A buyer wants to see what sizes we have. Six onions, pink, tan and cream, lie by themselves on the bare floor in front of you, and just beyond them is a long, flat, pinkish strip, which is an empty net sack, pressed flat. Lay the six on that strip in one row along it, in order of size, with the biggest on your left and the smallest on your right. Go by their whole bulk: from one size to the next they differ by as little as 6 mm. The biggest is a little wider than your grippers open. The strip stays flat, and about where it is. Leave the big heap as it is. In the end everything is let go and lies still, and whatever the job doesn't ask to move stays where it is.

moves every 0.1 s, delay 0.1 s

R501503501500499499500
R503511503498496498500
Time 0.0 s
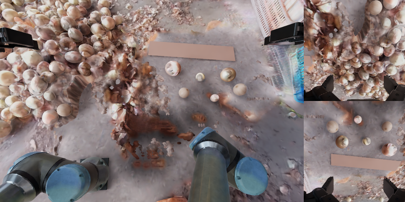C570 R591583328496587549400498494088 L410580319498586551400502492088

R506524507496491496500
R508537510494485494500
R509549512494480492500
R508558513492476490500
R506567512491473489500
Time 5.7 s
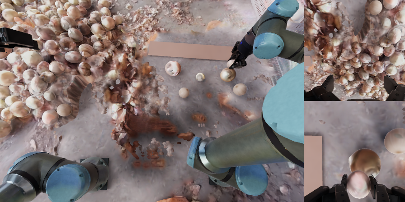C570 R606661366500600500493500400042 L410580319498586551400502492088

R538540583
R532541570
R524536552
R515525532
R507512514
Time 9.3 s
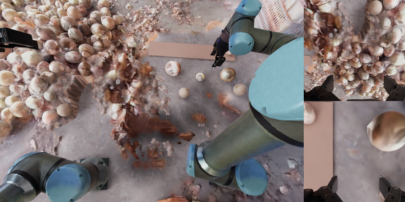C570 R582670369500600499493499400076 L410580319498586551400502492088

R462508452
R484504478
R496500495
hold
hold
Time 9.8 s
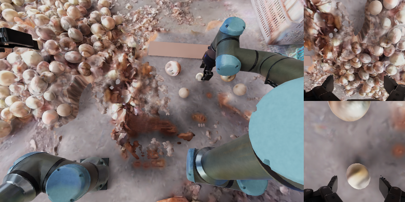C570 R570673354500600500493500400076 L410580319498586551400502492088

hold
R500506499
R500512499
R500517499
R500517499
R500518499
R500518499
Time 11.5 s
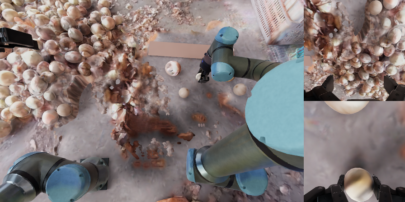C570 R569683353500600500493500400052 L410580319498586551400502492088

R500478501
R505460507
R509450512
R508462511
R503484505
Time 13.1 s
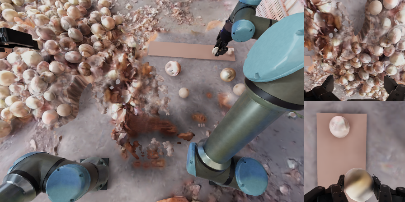C570 R598675395500600500493500400052 L410580319498586551400502492088

R515509516
R504503504
hold
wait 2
R500506500
R500512500
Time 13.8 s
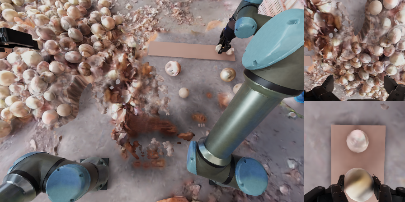C570 R604679401500600500493500400052 L410580319498586551400502492088

R500511500
R500507500500500500536
R500503500500500500536
R500502500500500500536
R500501499500500500529
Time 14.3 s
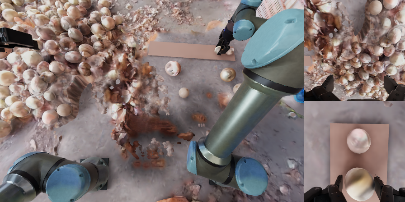C570 R604682402500600500493500400065 L410580319498586551400502492088

R500499499500500500517
R500497499
R500486500
R500477500
R496459496
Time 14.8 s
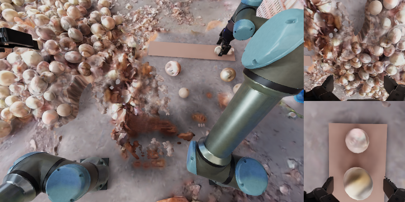C570 R604680401500600499493499400087 L410580319498586551400502492088

R491448491
R492460492
R496482497
hold
hold
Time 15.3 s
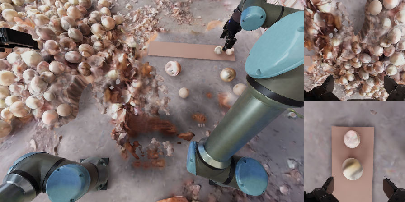C570 R601666398500600500493500400087 L410580319498586551400502492088

hold
R494499497
R477498485
R453498468
R432498448
R419500431
R415502416
R418506406
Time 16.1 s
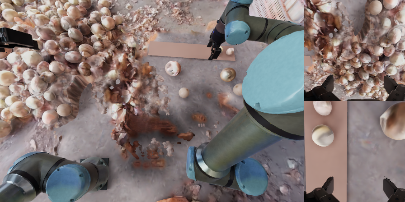C570 R576666378500600500493500400087 L410580319498586551400502492088

R427510401
R440514403
R453515412
R467513430
R481508455
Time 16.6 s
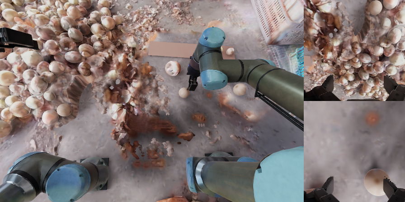C570 R547671336500600500493500400087 L410580319498586551400502492088

R493503480
R499501495
hold
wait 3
R500506500
R500512500
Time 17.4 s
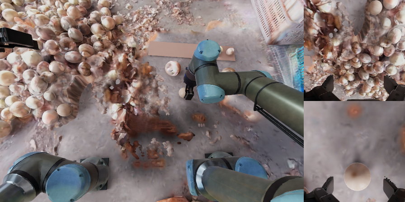C570 R544672328500600500493500400087 L410580319498586551400502492088

R499517500
R499517500
R499517500
R500516500
R500511500
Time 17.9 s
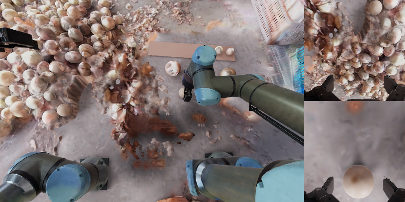C570 R544679328500600500493500400087 L410580319498586551400502492088

R500507500
R500505500
R500504500500500500460
R500501500500500500460
R500499500500500500460
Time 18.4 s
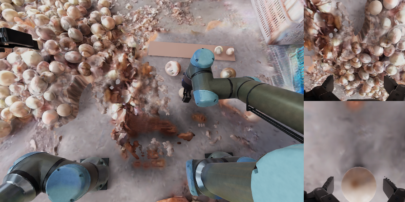C570 R544683328500600500493500400079 L410580319498586551400502492088

R500499500500500500460
R500498500500500500460
R500497500500500500460
R500487501500500500460
R500478501
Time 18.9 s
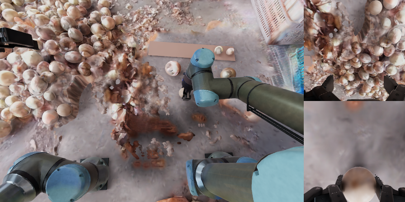C570 R544682328501600499493500400057 L410580319498586551400502492088

R503460508
R506450513
R506462513
R503483505
hold
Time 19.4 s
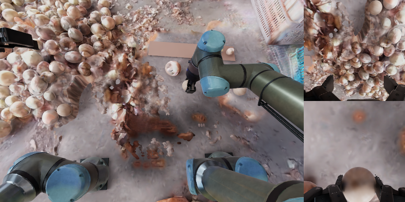C570 R545666331501600500493500400057 L410580319498586551400502492088

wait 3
R502500506
R506499524
R514497549
R524498572
R534502588
R542508597
